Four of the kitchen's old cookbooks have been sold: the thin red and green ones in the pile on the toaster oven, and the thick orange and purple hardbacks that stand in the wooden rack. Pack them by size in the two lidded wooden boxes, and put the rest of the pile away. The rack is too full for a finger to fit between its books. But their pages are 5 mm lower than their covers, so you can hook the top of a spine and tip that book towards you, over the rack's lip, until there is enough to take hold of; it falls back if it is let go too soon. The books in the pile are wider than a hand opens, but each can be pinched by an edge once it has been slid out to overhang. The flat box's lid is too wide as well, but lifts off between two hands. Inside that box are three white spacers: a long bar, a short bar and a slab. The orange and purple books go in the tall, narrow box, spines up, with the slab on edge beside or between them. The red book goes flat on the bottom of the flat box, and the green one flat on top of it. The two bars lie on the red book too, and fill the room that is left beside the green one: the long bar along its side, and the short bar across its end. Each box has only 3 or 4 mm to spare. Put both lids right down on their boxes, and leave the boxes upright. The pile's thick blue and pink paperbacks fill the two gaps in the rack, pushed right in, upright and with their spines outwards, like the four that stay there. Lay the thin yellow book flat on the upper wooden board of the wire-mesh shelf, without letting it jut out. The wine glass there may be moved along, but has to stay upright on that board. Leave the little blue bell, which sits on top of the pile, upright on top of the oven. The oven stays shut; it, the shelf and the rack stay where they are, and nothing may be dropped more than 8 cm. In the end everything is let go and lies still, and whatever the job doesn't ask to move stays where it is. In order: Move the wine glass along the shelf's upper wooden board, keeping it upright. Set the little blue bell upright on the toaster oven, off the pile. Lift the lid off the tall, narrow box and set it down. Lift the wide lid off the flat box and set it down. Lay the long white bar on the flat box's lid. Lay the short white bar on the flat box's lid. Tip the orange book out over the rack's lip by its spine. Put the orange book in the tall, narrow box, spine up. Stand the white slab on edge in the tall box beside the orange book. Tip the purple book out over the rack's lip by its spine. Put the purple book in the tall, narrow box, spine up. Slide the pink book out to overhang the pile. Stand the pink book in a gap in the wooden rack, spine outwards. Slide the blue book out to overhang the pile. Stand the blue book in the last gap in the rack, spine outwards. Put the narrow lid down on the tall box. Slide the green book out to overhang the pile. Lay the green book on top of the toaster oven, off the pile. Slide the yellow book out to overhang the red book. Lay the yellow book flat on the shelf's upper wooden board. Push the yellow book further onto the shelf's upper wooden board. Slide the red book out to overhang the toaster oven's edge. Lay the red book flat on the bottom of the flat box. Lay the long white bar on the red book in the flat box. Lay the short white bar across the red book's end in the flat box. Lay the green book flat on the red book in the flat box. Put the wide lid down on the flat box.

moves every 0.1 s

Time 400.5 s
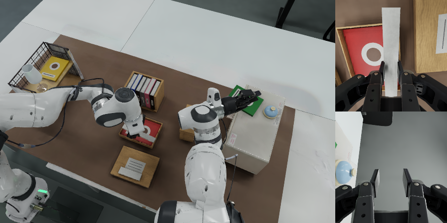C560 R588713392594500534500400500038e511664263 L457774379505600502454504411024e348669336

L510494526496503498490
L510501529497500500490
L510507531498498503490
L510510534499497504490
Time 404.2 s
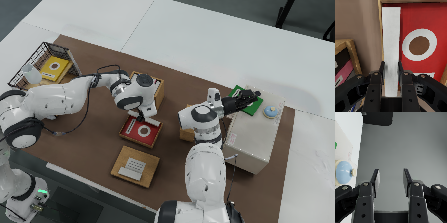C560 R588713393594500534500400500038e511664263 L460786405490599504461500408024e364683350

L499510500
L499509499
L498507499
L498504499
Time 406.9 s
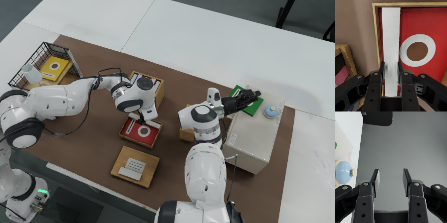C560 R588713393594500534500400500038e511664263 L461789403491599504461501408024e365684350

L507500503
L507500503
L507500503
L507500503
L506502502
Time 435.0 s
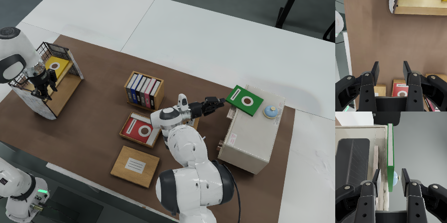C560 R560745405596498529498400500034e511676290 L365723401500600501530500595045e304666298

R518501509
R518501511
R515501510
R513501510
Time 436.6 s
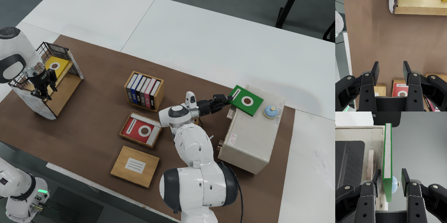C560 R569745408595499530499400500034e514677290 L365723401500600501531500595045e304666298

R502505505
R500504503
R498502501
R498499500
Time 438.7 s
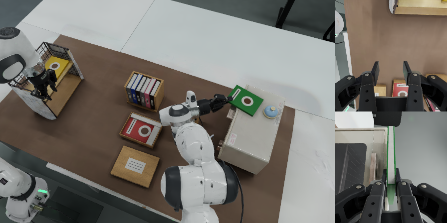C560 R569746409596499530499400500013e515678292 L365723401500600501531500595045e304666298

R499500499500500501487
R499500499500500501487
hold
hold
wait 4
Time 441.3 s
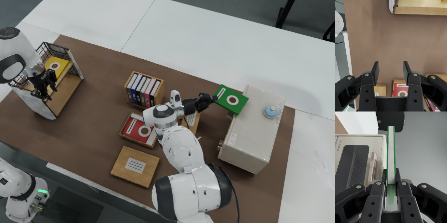C560 R549740406594504534503400504013e508673286 L365723401500600501531499595045e304666298

R454486480498499496490
R467487485499500496490
R467488485499499497490
R465489485
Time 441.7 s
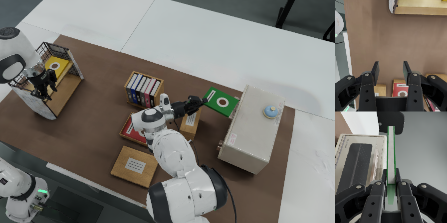C560 R537740402593505536503400507013e505672283 L365723401500600501531499595045e304666298

R459489484499499497490
R453490484499499497490
R450492484499498498490
R452494484499499498490
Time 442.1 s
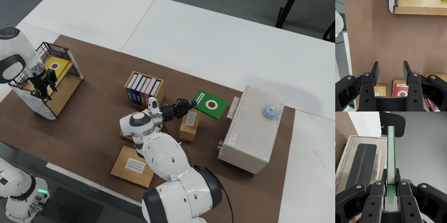C560 R523740399592507538503400509013e501671281 L365723401500600501531499595045e304666298

R453496486499499499490
R454498487499499499490
R455500489499499499490
R455504491499499499490
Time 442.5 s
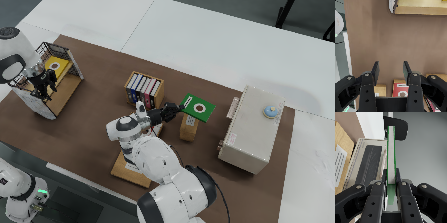C560 R509741395591509541505401511013e498671281 L365723401500600501531499595045e304666298

R454508492499500500490
R454512494499500500490
R453516497499501501490
R453519500500501502490
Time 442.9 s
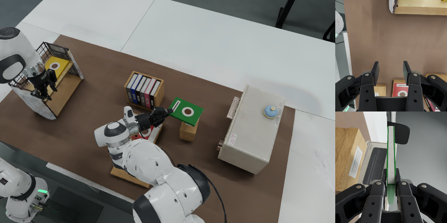C560 R496745391589512544506401514013e495672281 L365723401500600501531499595045e304666298

R453521502500502502490
R466516503501502502490
R465517503501503502490
R464518502502503503490
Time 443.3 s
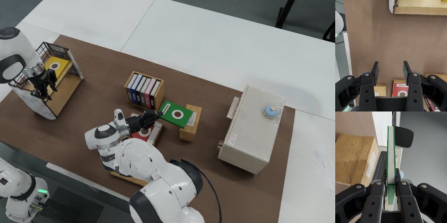C560 R486750391588515546508402517013e492675285 L365723401500600501531499595045e304666298

R458519500502503503490
R466515500502503502490
R464516499502503502490
R463518500502503502490
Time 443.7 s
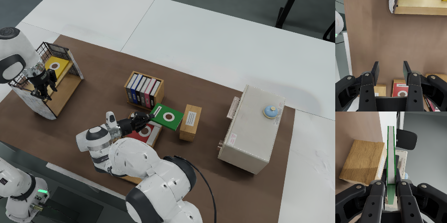C560 R475755390586519547512402518013e488678289 L365723401500600501531499595045e304666298

R458521499501502503490
R466517500502503502490
R465518499502503502490
R463519499502504503490
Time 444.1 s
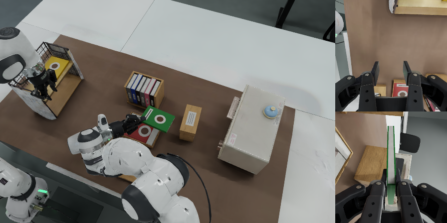C560 R464760389585522549514403519013e484682292 L365723401500600501531499595045e304666298

R459521498501503503490
R467517498501504502490
R466518497501504502490
R464520497501504503490
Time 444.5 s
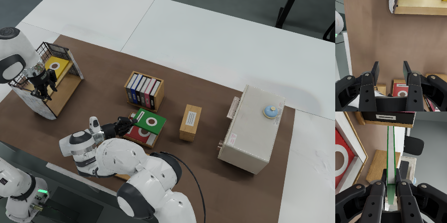C560 R454764388583525550517404521013e479687295 L365723401500600501531499595045e304666298

R462521498501504503490
R468518498502504502490
R472517498502504502490
R477516498502505501490
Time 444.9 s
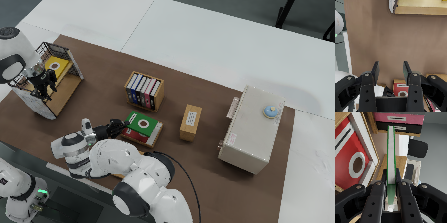C560 R444768388581528551519404522013e475691297 L365723401500600501531499595045e304666298

R480514498502505501490
R482512498502505501490
R485511498502505501490
R488509498502505500490
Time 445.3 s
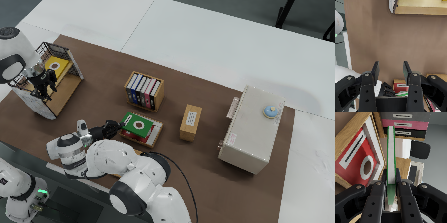C560 R438771387580531551521405523013e471695298 L365723401500600501531499595045e304666298

R490508498502505500490
R492508498502505500490
R492508498502505500490
R492508498502505499490
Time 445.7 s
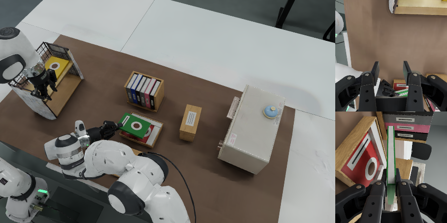C560 R435773387580532551523405523013e470696298 L365723401500600501531499595045e304666298

R495507498502505499490
R497506498502505499490
R500505498502505499490
R501504498502505499490
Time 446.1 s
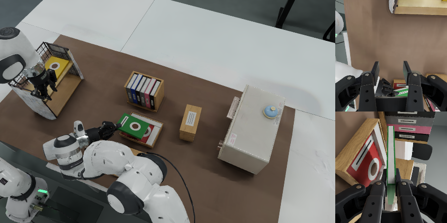C560 R434773387580532551523406523013e469698299 L365723401500600501531499595045e304666298

R501504498502505498490
R501504498502505498490
R501504499502504499490
R499504500501503500490
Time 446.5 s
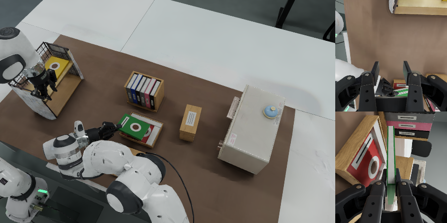C560 R434774387582531549523405522013e468700299 L365723401500600501531499595045e304666298

R499502501
hold
R500497501
R500497500
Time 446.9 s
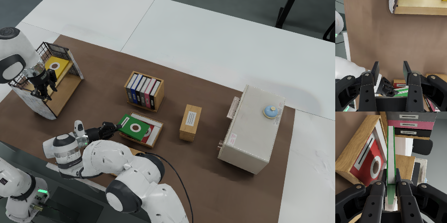C560 R434775387582531547524405521013e467701300 L365723401500600501531499595045e304666298

R501497500
R501498500
R502498501
R502498501
R502498501
R502498501
R502502501
R503507501500498499490
R503507501
R503510501
R502511502
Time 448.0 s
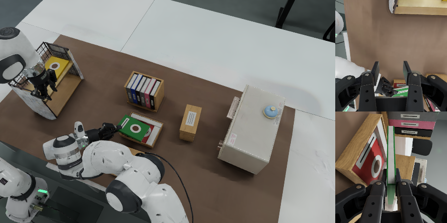C560 R434776386582530548522405522013e467701300 L365723401500600501531499595045e304666298

R502513503
R501514504
R500516504
R499517505
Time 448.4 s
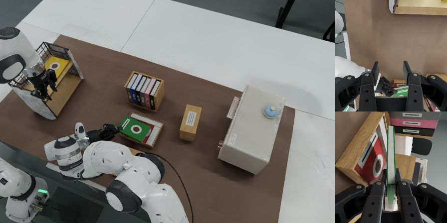C560 R435777386583530548522405522013e467702300 L365723401500600501531499595045e304666298

R499516505
R499513505
R498510505
R498508505
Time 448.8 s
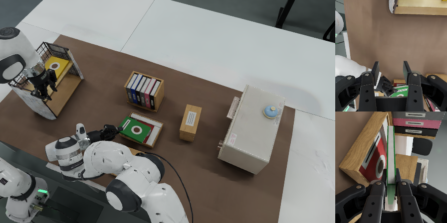C560 R435780386583530548522405522013e467702301 L365723401500600501531499595045e304666298

R498507505
R498507505
R498507504
R499505502
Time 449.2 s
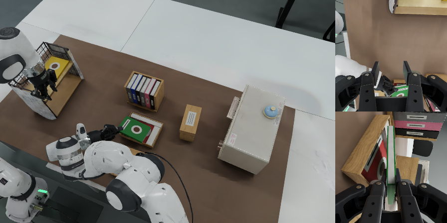C560 R435781387582530549522405522013e467703301 L365723401500600501531499595045e304666298

R499503501
hold
hold
hold
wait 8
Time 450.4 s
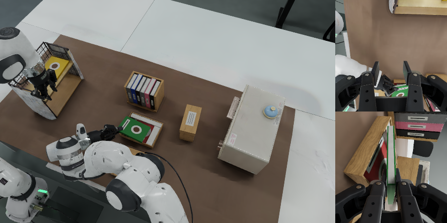C560 R434781387582530549523405521013e467703301 L365723401500600501531499595045e304666298

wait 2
R504500498
R507500497
R510500496
R512500494
R514500493
R516500492
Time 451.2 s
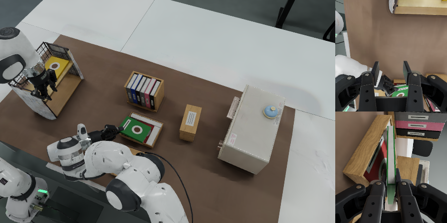C560 R435782387582530549522405521013e467703301 L365723401500600501531499595045e304666298

R515499492
R514497493
R511496493
R510496494
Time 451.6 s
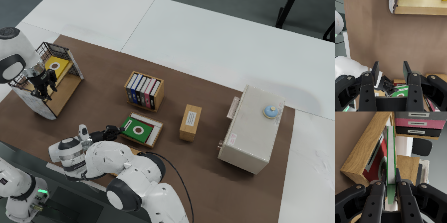C560 R437782386582529549521405521013e468702301 L365723401500600501531499595045e304666298

R509497494
R509498494
R508499494
R506500494
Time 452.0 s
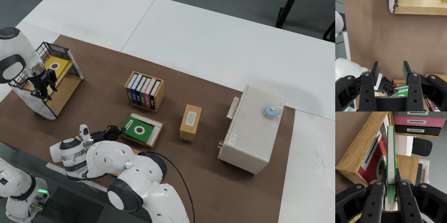C560 R439781386582530549522405521013e469700301 L365723401500600501531499595045e304666298

R503500495
R501501496
R500502498
R500502499
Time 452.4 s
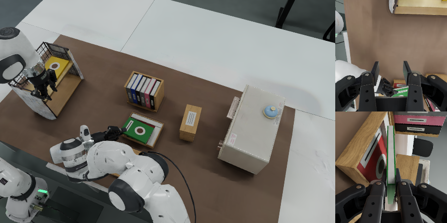C560 R439781385581530549522405522013e470699300 L365723401500600501531499595045e304666298

R500502500
R500502500
R500502500
R500502500
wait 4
R500505501499500497490
R500507501499499495490
R500509502498499494490
R500510503498498492490
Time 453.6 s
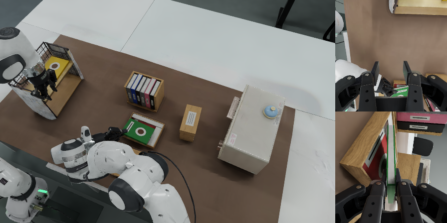C560 R440783384582530548521405523013e470700301 L365723401500600501531499595045e304666298

R498509504497497491490
R497508506497496491490
R495506507498496492490
R495504508499496494490
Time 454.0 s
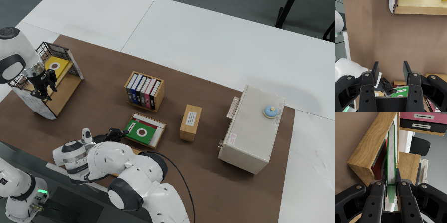C560 R441785383583527548516405525013e469701301 L365723401500600501531499595045e304666298

R494502508500497495490
R494500508500497496490
R494500508500497496490
R494500508500497496490
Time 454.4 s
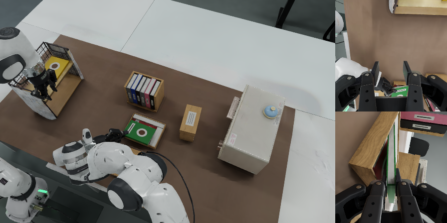C560 R441786383583526549515405526013e468702301 L365723401500600501531499595045e304666298

R494500508500497497490
R494499506
R495497504
R495496502
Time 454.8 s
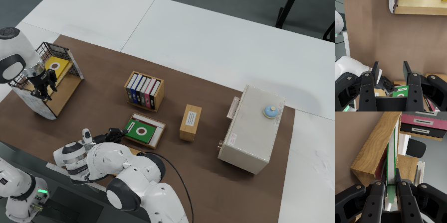C560 R440786385583524550512404526013e467704302 L365723401500600501531499595045e304666298

R497496501
R498497501
R499498500
hold
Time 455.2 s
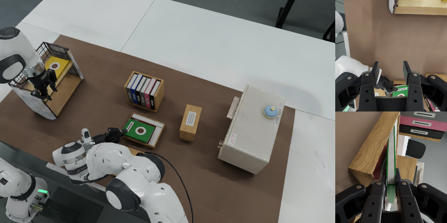C560 R440786385583524550512404526013e467704301 L365723401500600501531499595045e304666298

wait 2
R502499503
R503499507
R505499510
R506500512
R506502511
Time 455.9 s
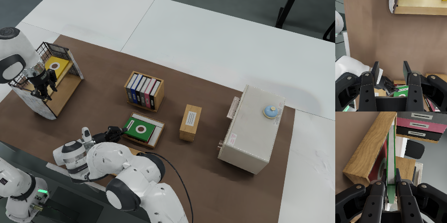C560 R440785387583523551511404525013e467704302 L365723401500600501531499595045e304666298

R506503510
R506504510
R506504510
R505505508
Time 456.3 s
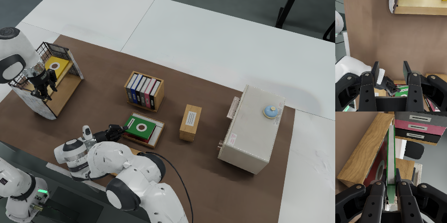C560 R441784389583523551511404525013e467704302 L365723401500600501531499595045e304666298

R504506506
R504506505
R504506504
R504507504
R504507503
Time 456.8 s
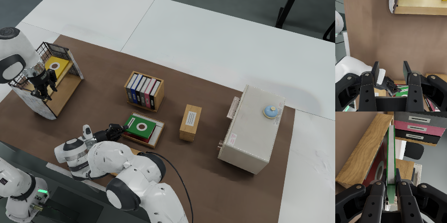C560 R441784390583523551511404525013e467704302 L365723401500600501531499595045e304666298

R503506503
R503506502
R502506501
R501506500
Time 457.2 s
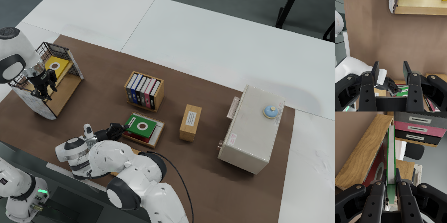C560 R442784391583523551511404526013e468704302 L365723401500600501531499595045e304666298

R500506499
R500506499
R500506499
R500506499
R500505499
R500505499
R500505499
R500505499
R500505499
R501500500497500501490
R501495501494500502490
R501491500493500503490
R500488499492499503490
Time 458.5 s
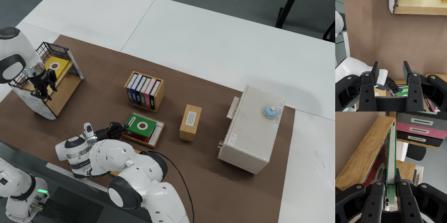C560 R442784392582526550512405529013e469704303 L365723401500600501531499595045e304666298

R499488494493499502490
R498489489495499502490
R497490486496499501490
R496491484
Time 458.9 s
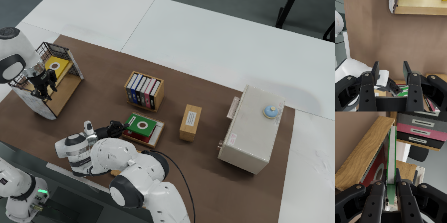C560 R442783392582529549514406532013e470703303 L365723401500600501531499595045e304666298

R496491484
R497491485
R497491485
R498491485
